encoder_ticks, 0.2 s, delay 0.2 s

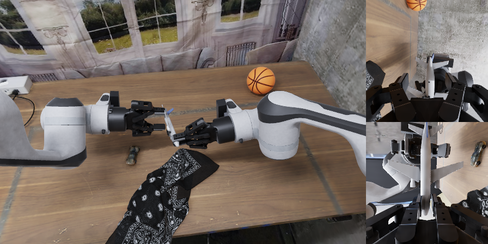R joints 102 -80 -106 -131 8 139 -65, 505 -54 195, -4 99 -13, 0 -13 -99, 15. L joints 22 40 -28 -109 -74 109 3, 590 -10 190, -3 -99 -13, 7 -13 99, 60. Camera 106 -13 791, 61 -8 -79, -13 -99 0
3210,1134,843,561,2136,3633,1311,15,2299,2500,1733,813,1211,3288,2077,60

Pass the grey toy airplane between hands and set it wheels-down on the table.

3177,1177,845,563,2126,3597,1323,0,2361,2463,1762,780,1257,3212,2084,60
